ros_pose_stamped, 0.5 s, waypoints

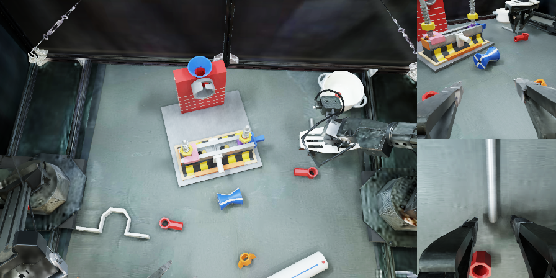R 152 -265 24, 16 1 -99, 4 -100 0, 34. L -186 86 110, 88 -47 -7, -46 -88 5, 56. Camera -180 24 943, 36 2 -93, 5 -100 0
right_pose: {position: {x: 0.1524, y: -0.2645, z: 0.0245}, orientation: {x: -0.996, y: -0.017, z: -0.082, w: 0.002}}
right_gripper: {position: 0.0338}
left_pose: {position: {x: -0.1861, y: 0.0861, z: 0.1104}, orientation: {x: 0.716, y: -0.159, z: 0.656, w: 0.179}}
left_gripper: {position: 0.0557}

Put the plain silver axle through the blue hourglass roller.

right_pose: {position: {x: 0.1535, y: -0.2655, z: 0.0179}, orientation: {x: -0.996, y: -0.023, z: -0.082, w: 0.002}}
right_gripper: {position: 0.0336}
left_pose: {position: {x: -0.1859, y: 0.0861, z: 0.1103}, orientation: {x: 0.716, y: -0.159, z: 0.656, w: 0.179}}
left_gripper: {position: 0.0567}
